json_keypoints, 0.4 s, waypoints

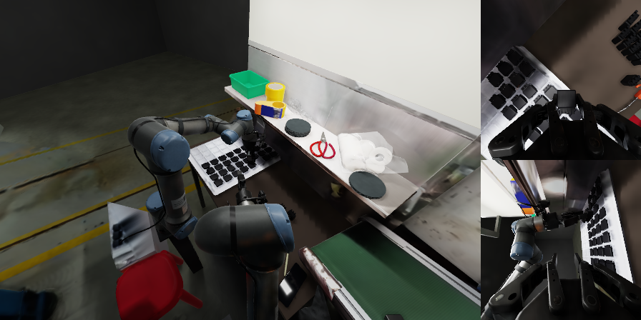R 389 195 256, 39 92 0, 0 0 -100, 40. L 567 327 168, 16 -12 -98, -69 -72 -2, 43. Camera 74 -312 972, 37 59 -71, 85 -53 0
{"right": {"points": [341.8, 84.2, 255.9, 388.7, 194.7, 285.5, 388.4, 194.7, 225.9]}, "left": {"points": [548.1, 341.9, 286.1, 545.0, 304.7, 167.8, 588.6, 350.0, 169.1]}}

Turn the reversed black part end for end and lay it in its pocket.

{"right": {"points": [341.7, 84.2, 255.8, 388.7, 194.7, 285.8, 388.4, 194.7, 225.5]}, "left": {"points": [471.9, 311.1, 352.4, 458.1, 281.7, 236.3, 480.5, 282.5, 235.6]}}
